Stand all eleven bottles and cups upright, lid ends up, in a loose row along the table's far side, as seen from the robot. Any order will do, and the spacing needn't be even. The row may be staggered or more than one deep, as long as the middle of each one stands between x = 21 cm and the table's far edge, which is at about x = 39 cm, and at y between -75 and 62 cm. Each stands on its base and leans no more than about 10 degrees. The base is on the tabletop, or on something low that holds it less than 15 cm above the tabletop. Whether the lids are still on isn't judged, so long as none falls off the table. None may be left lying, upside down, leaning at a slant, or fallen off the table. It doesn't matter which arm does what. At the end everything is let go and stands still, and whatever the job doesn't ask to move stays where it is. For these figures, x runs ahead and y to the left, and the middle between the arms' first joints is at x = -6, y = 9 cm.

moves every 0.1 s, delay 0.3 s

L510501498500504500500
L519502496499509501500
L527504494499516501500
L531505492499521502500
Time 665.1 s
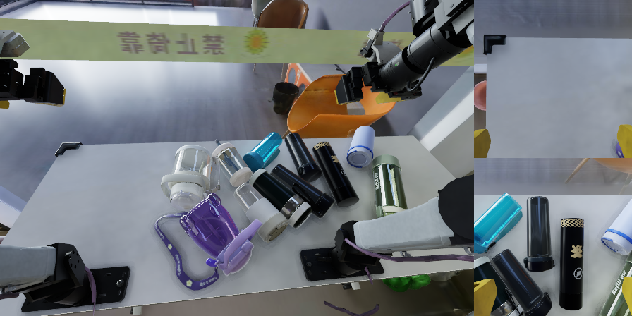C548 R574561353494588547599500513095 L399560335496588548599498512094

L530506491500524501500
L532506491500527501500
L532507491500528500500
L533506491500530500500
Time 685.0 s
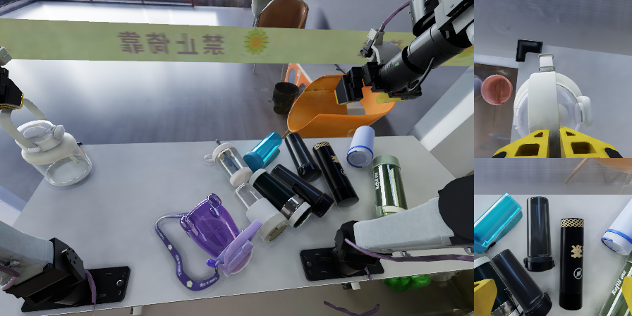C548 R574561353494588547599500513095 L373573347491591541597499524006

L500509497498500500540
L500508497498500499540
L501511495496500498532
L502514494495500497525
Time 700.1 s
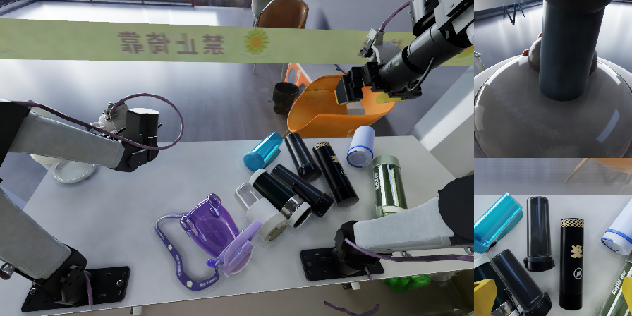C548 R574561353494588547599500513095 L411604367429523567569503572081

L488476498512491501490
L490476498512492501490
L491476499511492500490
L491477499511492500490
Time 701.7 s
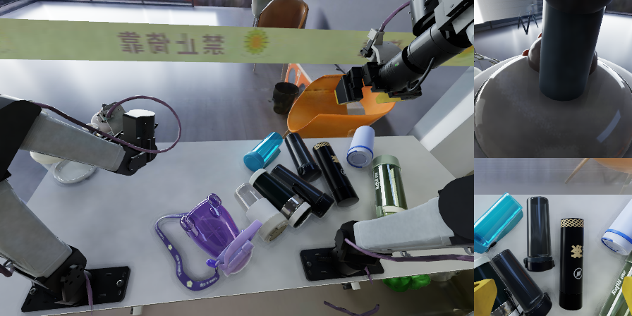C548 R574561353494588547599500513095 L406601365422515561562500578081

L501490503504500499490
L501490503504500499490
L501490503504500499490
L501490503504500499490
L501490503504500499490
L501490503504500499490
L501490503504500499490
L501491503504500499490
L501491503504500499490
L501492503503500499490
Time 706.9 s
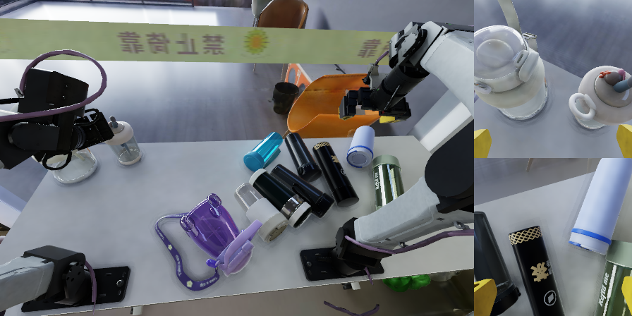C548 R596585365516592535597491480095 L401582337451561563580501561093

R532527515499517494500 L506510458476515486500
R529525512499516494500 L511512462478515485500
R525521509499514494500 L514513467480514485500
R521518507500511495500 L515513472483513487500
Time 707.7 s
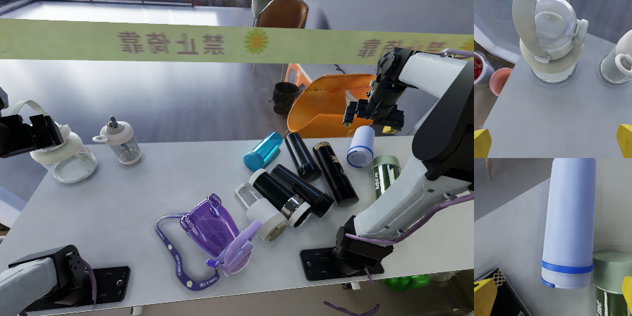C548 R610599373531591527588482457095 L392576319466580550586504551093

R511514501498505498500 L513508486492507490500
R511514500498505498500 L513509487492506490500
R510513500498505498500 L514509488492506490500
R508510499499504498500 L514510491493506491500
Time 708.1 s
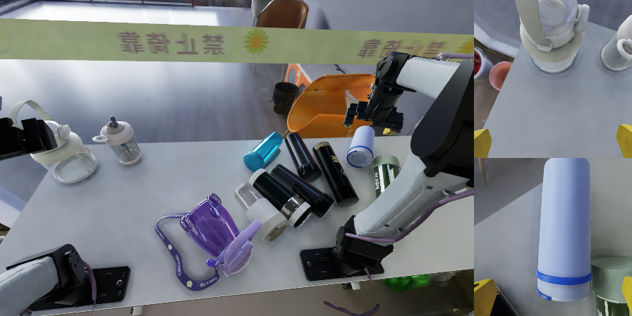C548 R612601374533590526587481454095 L392575315470582548588504548093

R507508499499504498500 L515511493494505491500
R506507498499503498500 L514512494494504491500
R506506498498503499500 L514512495494504491500
R505506497498503499500 L513511495495504492500
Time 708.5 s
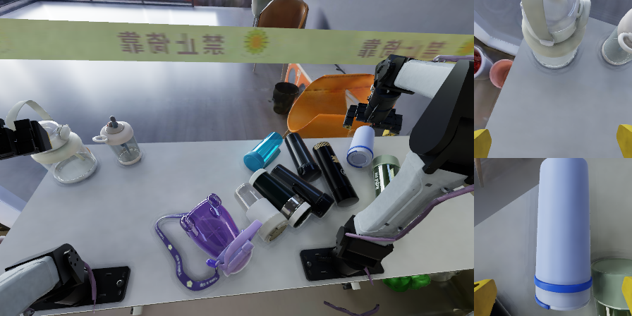C548 R613603375534590526586481453095 L392574314471583547588504546093

R505506497498503499500 L513510495495503492500
R505506497498503499500 L513511495495503492500
R505506497498503499500 L512511495495503492500
R505506497498503499500 L512511495495503492500
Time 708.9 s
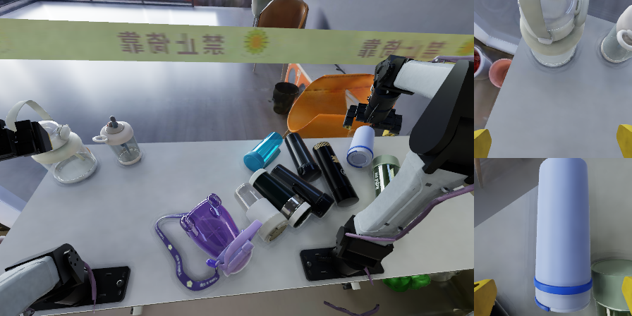C548 R613603375535590526586481452095 L392574313472583547589504546093

R505506497498502499500 L512511496495503492500
R505506497498502499500 L512511496495503491500
R504505497498502499500 L513511496495503491500
R504504497 L513511496495503492500
R503504498 L513511495495503492500
R503504498 L513511495495503492500
R503504498 L512511495495503492500
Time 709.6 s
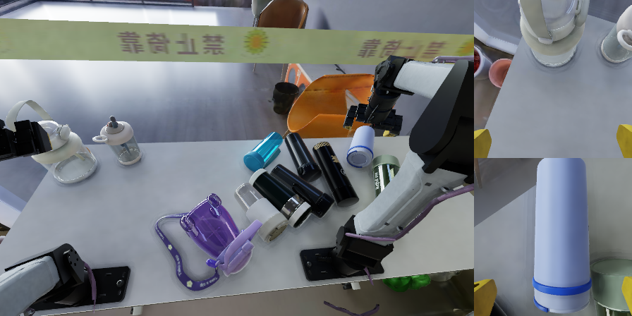C548 R614603375535590526585480452095 L392574313472583547589504546093

R503504498 L513511496495503492500
R503504498 L513511496495503492500
R503503498 L513511496495503492500
R502503498 L512511496495503492500
R502502498 L512511496495503492500
R502502498 L511510496495502493500
R502503498 L510508496496502494500
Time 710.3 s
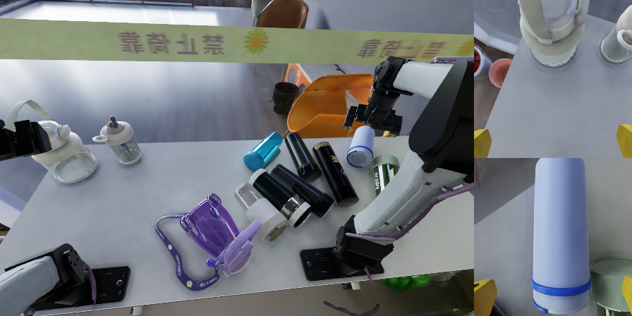C548 R614603375535590525585480452095 L392575313472584547589504546093

R502502498 L510508496496502494500
R502502498 L509507496497502494500
R502503498 L509507497497502494500
R508516501499502499500 L509507497497502494500
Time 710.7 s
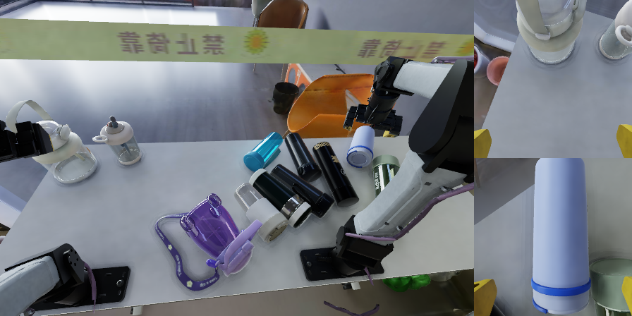C548 R614603375535590525585480451095 L393575313473584546589503545093

R515529505499503499500 L509507497497502494500
R518536507498503499500 L509507497497502494500
R519538509 L509507497497502495500
R517532510 L508507497496502495500
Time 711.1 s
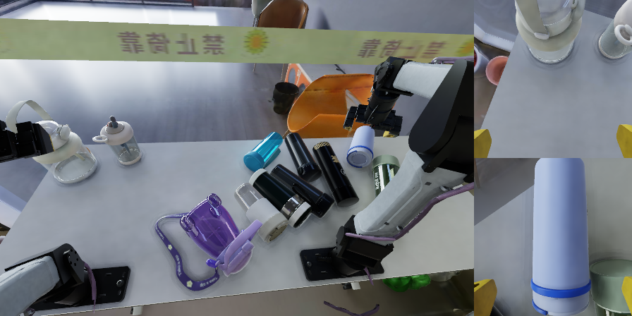C548 R615606375536590524585480451095 L393575313474585547589503545093

R515527510502501498500 L508507497496502495500
R511518508 L508507497496501495500
R509515508 L508507497497501495500
R508514507 L508507497497501495500
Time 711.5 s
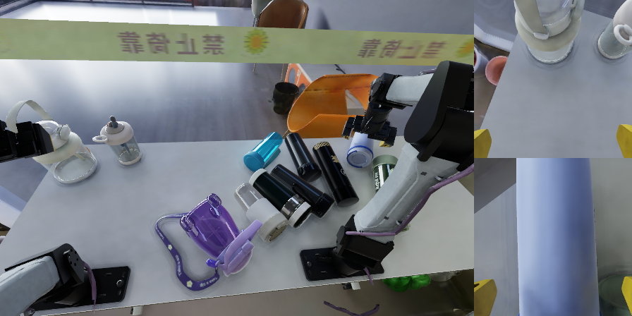C548 R620618377536591521583479448095 L393575313474585547589503545093

R508515505 L508507497497502495500
R506515503 L508507497497502495500
R505513502 L508507497497502495500
R504511502 L508507497497501495500
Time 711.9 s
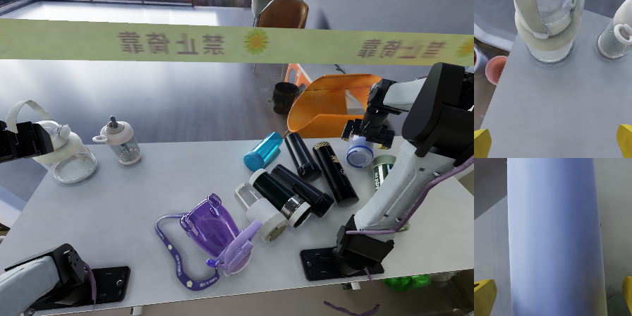C548 R623622379537590522582479447095 L393575313474585547589503545093

R505512501 L508508497496501495500
R504510500 L507508497496501495500
R503511500 L508507497496502495500
R502510501 L508507497497502495500
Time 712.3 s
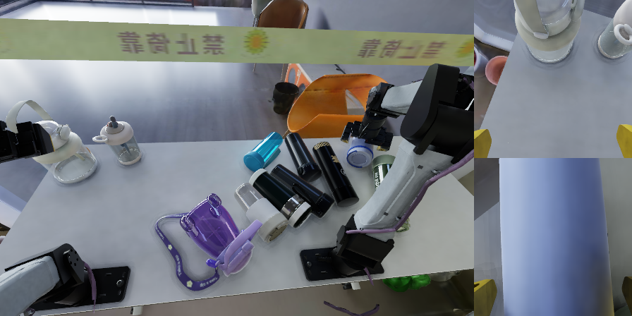C548 R624625380538590523582479447095 L393575313474585547589503545093

R502509500499498500460 L508507497497502495500
R501507499499498500460 L508507497497501495500
R501505499499498500460 L508507497496501495500
R501505498499498500460 L507507497496501495500
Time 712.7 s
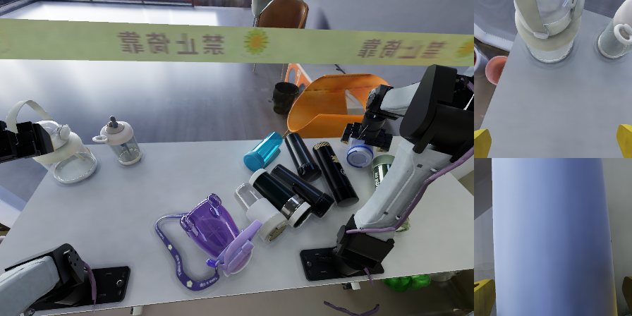C548 R625626381538590523582479447077 L393575313474585547589503545093

R501505498499498500460 L508507497497502495500
R501505498499498500460 L508507497497502495500
R501505498 L508507497497502495500
R501505498 L507507498497501495500
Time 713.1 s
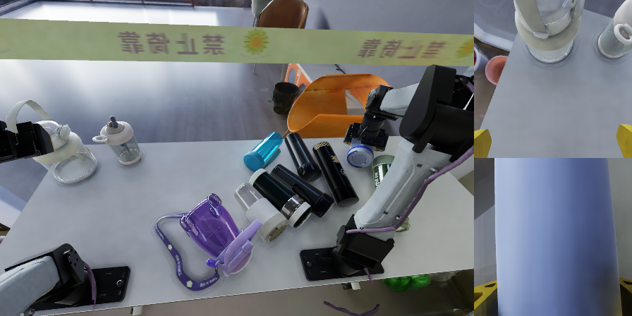C548 R625627381538590523582479447073 L393575313474585546589503545093

R501505498 L507507497497501495500
R501505498 L508507497497501495500
R501505498 L508507497497502495500
R500505498 L508507498496502495500
R500505497 L507507497496501495500
R500505497 L507507497497501495500
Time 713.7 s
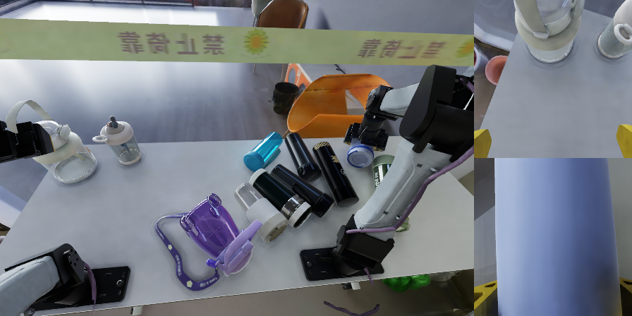C548 R625627381538590523583479448073 L393575313474585546589503545093

R500505497 L507507497497501495500
R500505497 L508507497497502495500
R500505497 L508507498497502495500
R500505497 L508507497497502495500
R500505497 L508507498497502495500
R500505497 L508507498497502495500
R500505497 L508507498497502495500
R500505497 L508507497497501495500
R500505497 L508507497497501495500
R500505497 L507506497497501495500
R500505497 L506506498497501495500
R500505497 L506506498497501496500
R500505497 L506505498497501496500
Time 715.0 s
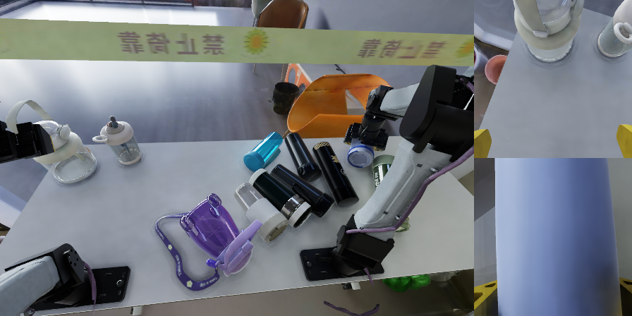C548 R625627381538590523583479448073 L393575312475585546589502545093

R500505497 L506505498498501496500
R500505497 L505505498498501496500
R500505497 L506505498498501496500
R500505497 L506505499498501496500
R499481498500500500490 L506505498498501496500
R499456500501500500490 L505505498498501496500
R500450500504506504490 L506505498498501496500
R502445503509511508490 L506505498498501496500
R504451505513516512490 L505505498498501496500
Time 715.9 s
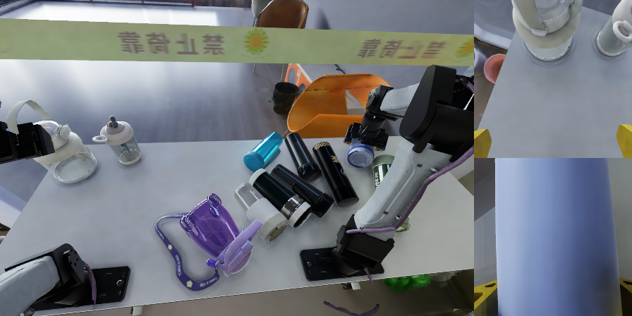C548 R625625380536591521583478449073 L394576312476585546590502544093

R504458504514519514490 L505505498498501496500
R502465504514520516490 L506505498498501497500
R499469505514521517490 L505505498498501497500
R498472507514521517490 L505505498497501497500
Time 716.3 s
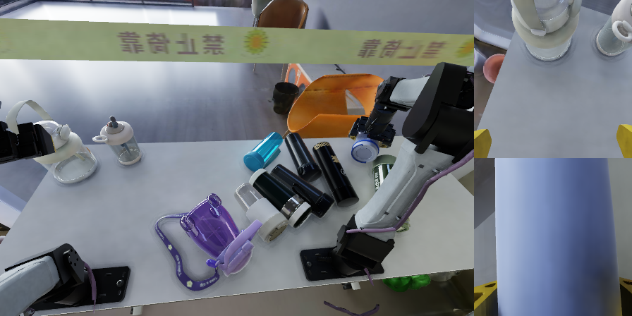C548 R627619380530593521578489439073 L394576312476585546590501544093

R498473508514521517490 L504505498497501497500
R499476509513521517490 L505505498497501497500
R500477509512521518490 L505505498498501497500
R500478510512521519490 L505505498498501497500
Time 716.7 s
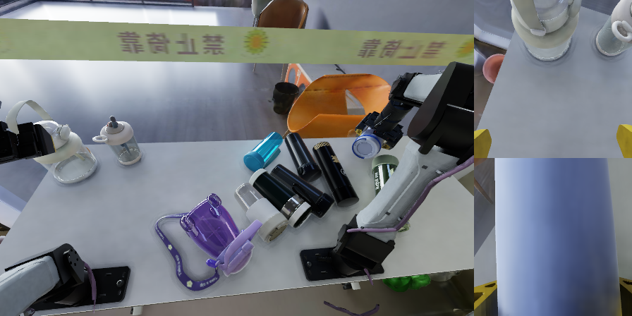C548 R627616379520595524565506424073 L394576312476585546590501544093

R500481511511521519490 L505505498498501497500
R499482510511521520490 L504505498497500496500
R498481511511520520490 L504505498497500497500
R499480512511520520490 L504505498498501497500
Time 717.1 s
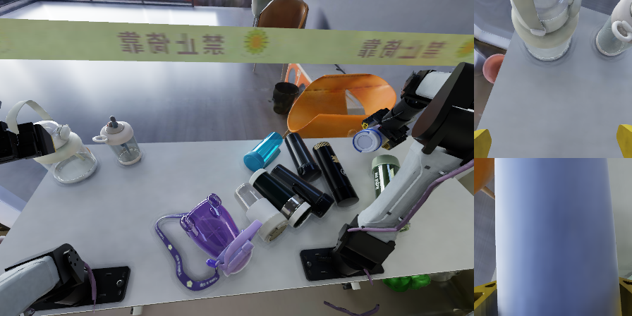C548 R629614379510595529545522413073 L394576312476585546590501544093

R499478513511520520490 L504504498498501497500
R500478514511520521490 L504503498498501497500
R500477514511520521490 L504504499498501497500
R501477514511519522490 L504503499498501497500
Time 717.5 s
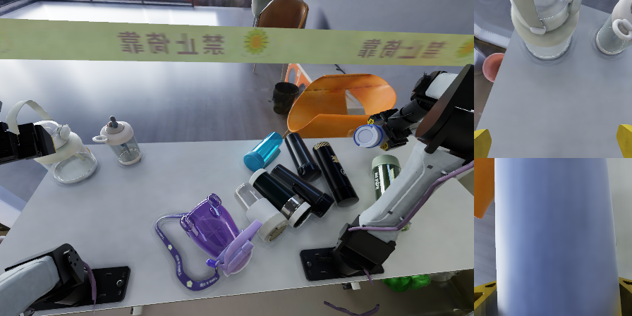C548 R630613380500594534522533408073 L394576312476586546590501544093

R501476515511519522490 L504503499
R501475516511518522490 L504503499
R501475516511518522490 L504503499
R501474516511517523490 L504503499
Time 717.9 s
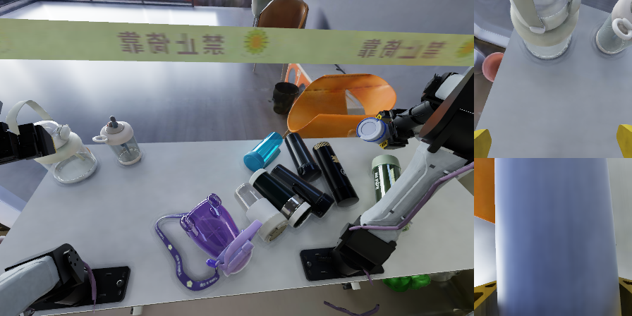C548 R633612381490591541496541409073 L394576312477586545590501544093

R502474516511517524490 L504503499
R504473517511517524490 L504503499
R504472517512517524490 L504503499
R504471516512516525490 L504502499
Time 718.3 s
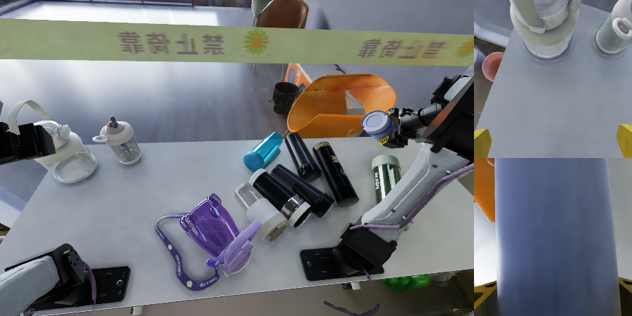C548 R635610383482585549471543415073 L394576312477586545590501544093

R504469517512515525490 L503501499
R507468518513515525490
R507467517513514525490
R507467516513513526490
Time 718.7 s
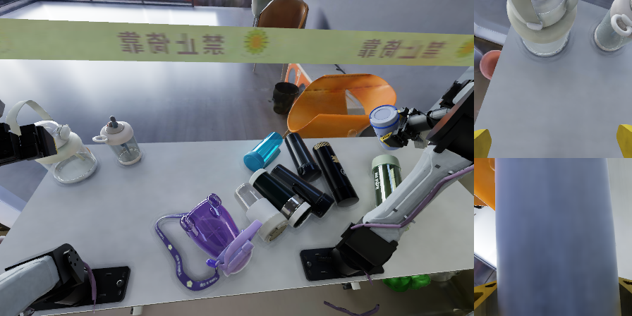C548 R639609385475578557447539424073 L395577312478587544590500544093

R508466516513513526490
R509466515513512526490
R508465513514511526490
R508466512514510525490
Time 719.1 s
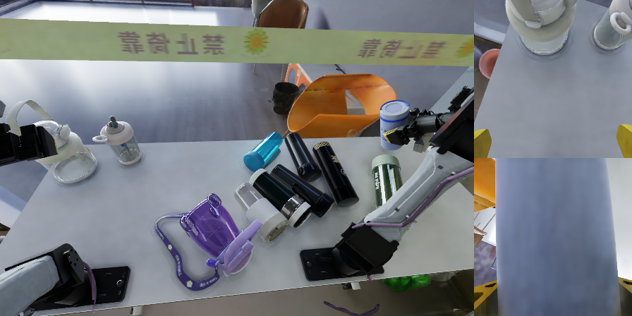C548 R643607387470569566428529437073 L395577312479587544590500543093

R507467511513508523490
R505468511512506521490
R503472510512503518490
R502474510511502515490
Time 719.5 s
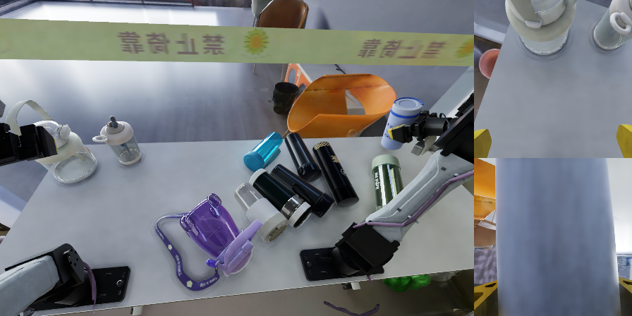C548 R648605387466558574415515450073 L395577312479587544590500543093

R502475509511501513490
R502476508511501512490
R500474508511500509490
R499473507510499506490
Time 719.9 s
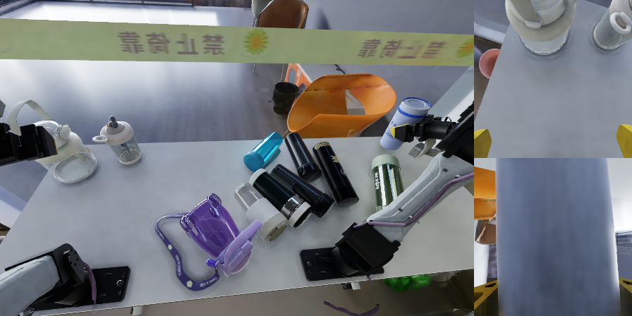C548 R650606388464551578410504456073 L395577312479587544590500543093

R496474507509498505490
R494475506509497504490
R494476506509497504490
R494476506508497503490
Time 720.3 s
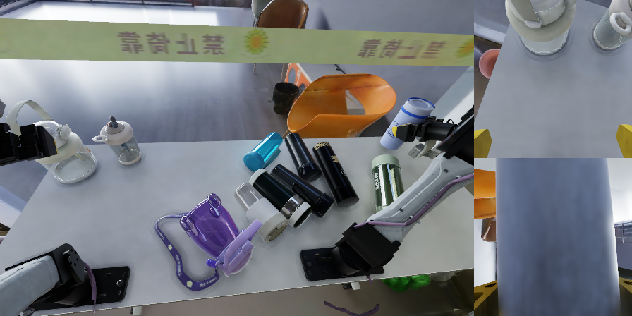C548 R651606388464548580409501458073 L395577312479587544590500543093

R494477505508497503490
R494477505508497504490
R494477505508497504490
R494477505508497503490
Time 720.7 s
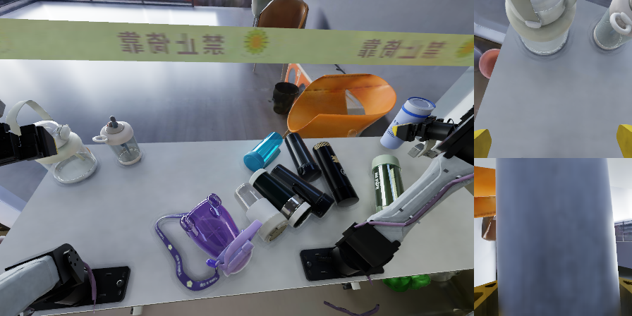C548 R652605389464547580409501458073 L395577312479587544590500543093

R494477505508497503490
R494477505508497503490
R494478505507497504490
R494478505507497504490
R494479505507497503490
R495479504507497503490
R495480504506497502490
R495480504506497502490
R496480504506498502490
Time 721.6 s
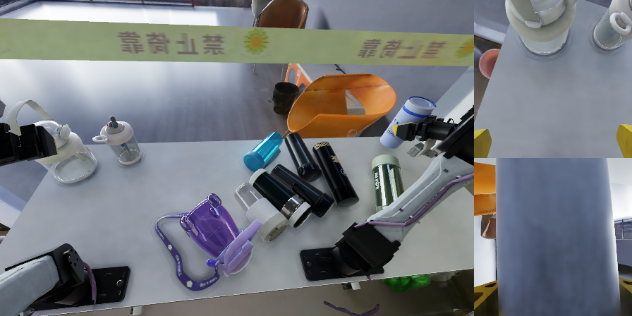C548 R651605389463546581409501458073 L395577312479587544590500543093

R496480504506498502490
R496480504506498502490
R496480504506497502490
R496480504506497502490
R496480504506497502490
R495481504506498502490
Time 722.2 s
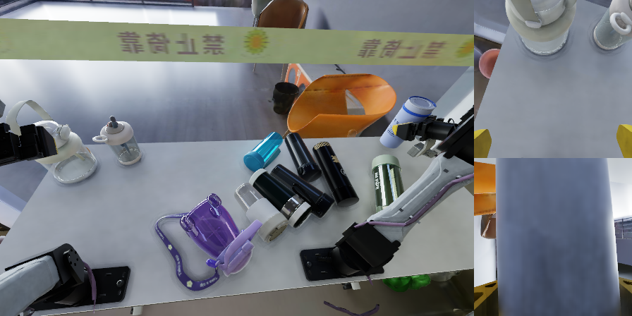C548 R651605389463546581409500458073 L395577312479587544590500543093

R495482504506497502490
R496484503505498502490
R496484503505498501490
R496485503505498501490
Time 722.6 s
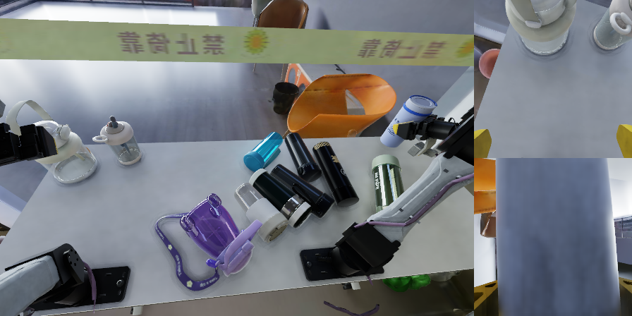C548 R651603389462545581409500458073 L395577312479587544590500543093

R496485503505498501490
R494491505505497503490
R491497506506497504490
R492501506506497504490
R493506505505497504490
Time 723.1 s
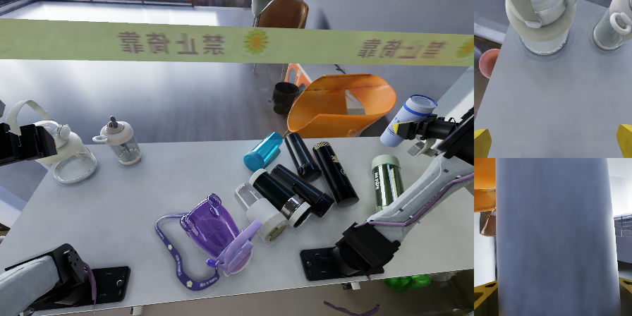C548 R651603389462544581410500457073 L395577312479587544590500543093

R494503503504498503490
R494503503504498503490
R494502503504498502490
R495498503504498502490
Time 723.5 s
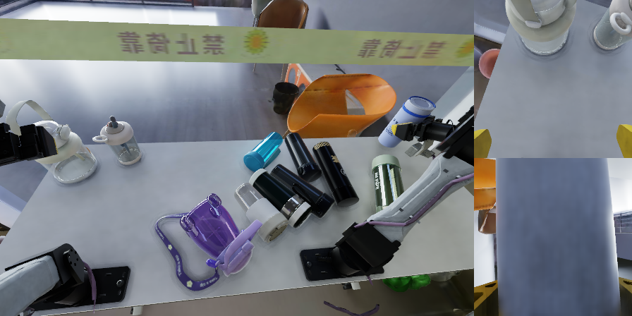C548 R651606390461542582410500457073 L395577312479587544590500543093

R495499503503498502490
R495502502502498503490
R494505502502498503490
R494504502501498503490
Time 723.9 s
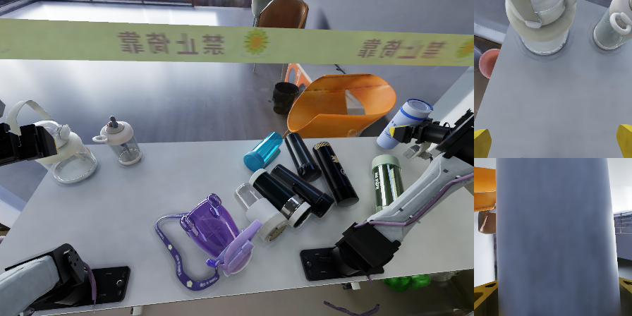C548 R651607390461542582410500457073 L395577312479587544590500543093

R494501502502498503522
R494498502502499502522
R495497502502499502520
R495500501
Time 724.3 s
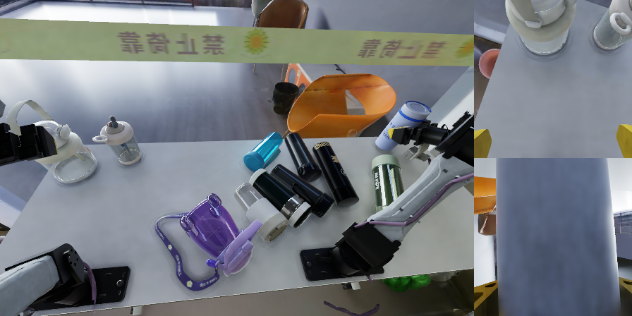C548 R651610390460542582410499457074 L395577312479587544590500543093

R495501500
R495501499
R495502499
R495502499
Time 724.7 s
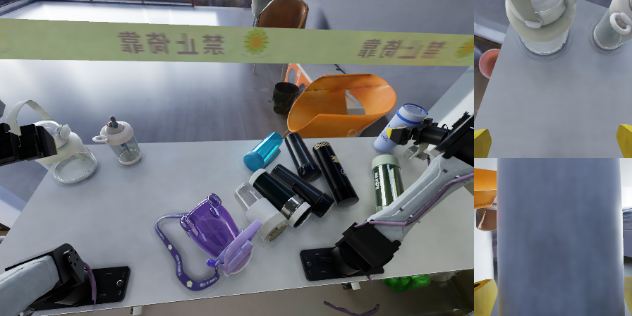C548 R651608390460539583410501456094 L395577312479587544590500543093

R494502499
R494502499
R494502499
R495502499
R495502499
R494502499
R494502499
R495502499
R495502499
R494502499498500502500
R494502499
R495502499498500502500
R495502499498500503500
R495502499498500503500
R494502499498500502500
R494502499498500502500
R495502499498500502500
R495502499498500502500
R495502499498500502500
R494502499498500502500
R495502499498500502500
R495502499498500502500
R495502499498500502500
R498501491497500503500
R502500482496500503500
R508494472496500503500
R515486464
R513486468
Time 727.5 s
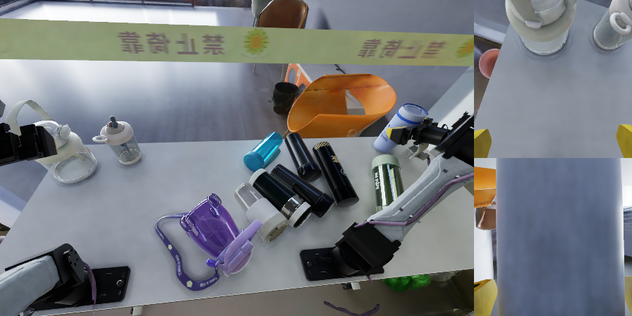C548 R650608390459539582410499456094 L395577312479587544590500543093

R504492467498497495500
R494499466497494490500
R489502466497491484500
R486501467496489479500
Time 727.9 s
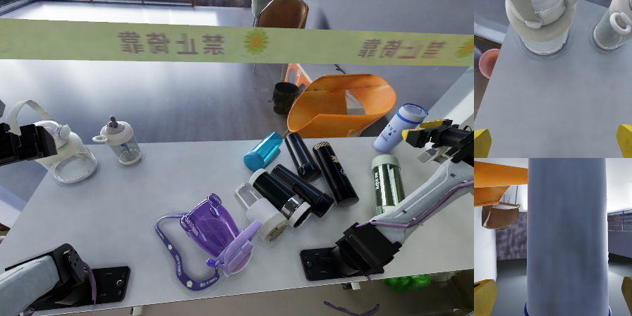C548 R658602379463540584409503458094 L395577312479587544590500543093

R485497467496488475500
R485496468496487473500
R484498469496486473500
R484501470496485473500
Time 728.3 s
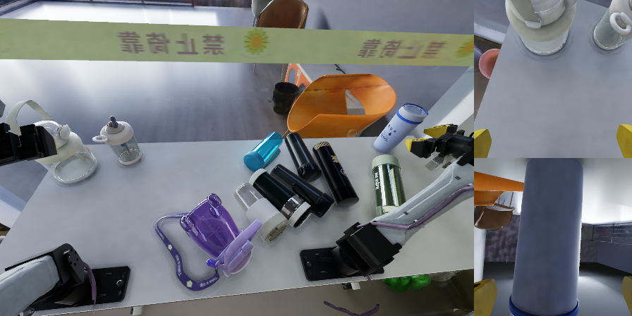C548 R655604371462546580415516451094 L395577312479587544590500543093

R483504470495484474500
R483504470494483474500
R482503471494482475500
R481502471494481475500
